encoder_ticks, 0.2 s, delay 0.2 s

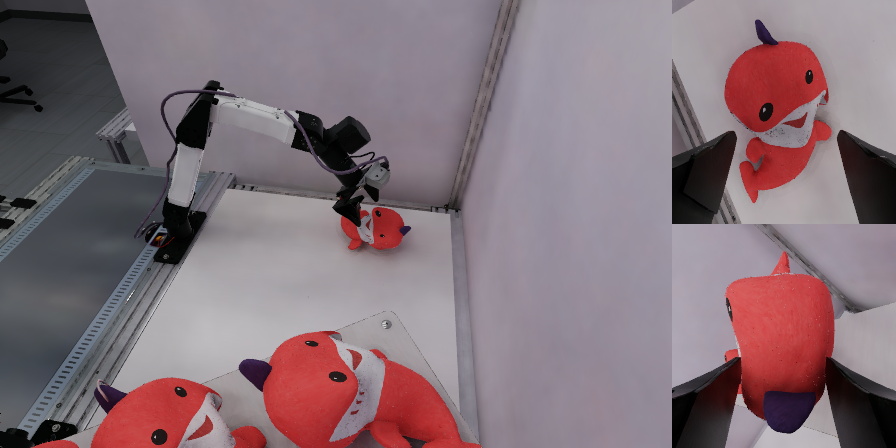R joints 8 57 100 -46 43 51, 245 -366 507, 82 -57 -4, -41 -53 -74, 72. L joints 10 113 95 -30 17 30, 513 362 129, 68 -17 -72, -38 -91 -14, 91. Camera 561 -398 807, -12 71 -69, 99 17 0
2143,2695,3181,1527,2541,2623,72,2159,3339,3127,1712,2236,2386,91

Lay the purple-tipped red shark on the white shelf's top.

2128,2614,2948,1560,2534,2662,34,2171,3344,3129,1754,2209,2381,91
